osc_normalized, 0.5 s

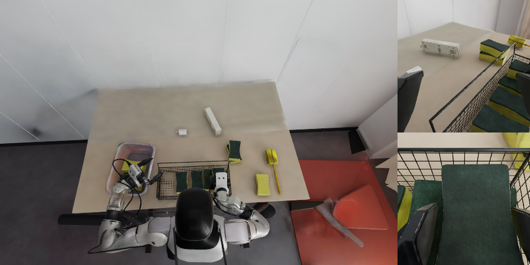R 267 -90 69, 81 7 -58, 8 -100 -1, 64. L 260 197 216, 66 -75 -8, -75 -66 0, 80. Camera -82 -21 1110, 50 3 -86, 3 -100 -2

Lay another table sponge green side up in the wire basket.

[-0.004, 0.006, -0.001, 0.007, -0.004, 0.003, -0.61, 0.000, 0.000, 0.000, 0.000, 0.000, 0.000, -0.99]
